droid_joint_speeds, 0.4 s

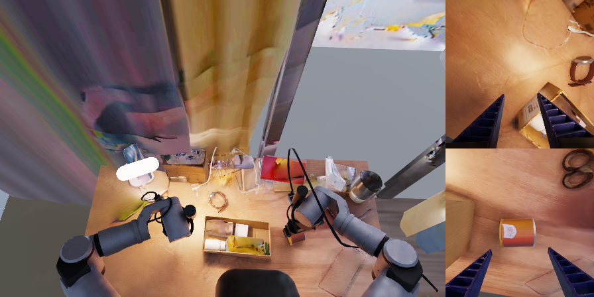R joints -64 -60 69 -93 -77 76 -61, 363 -250 90, 0 -1 -100, 34 -94 1, 84. L joints -57 60 -59 -114 59 82 -21, 370 198 125, 22 7 -97, 69 -72 10, 51. Camera 72 35 1328, 46 1 -89, 3 -100 0

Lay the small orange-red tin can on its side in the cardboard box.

[0.12, -0.03, 0.04, -0.09, 0.17, -0.22, 0.03, 0.18, 0.00, 0.00, 0.00, 0.00, 0.00, 0.00, 0.00, 0.51]
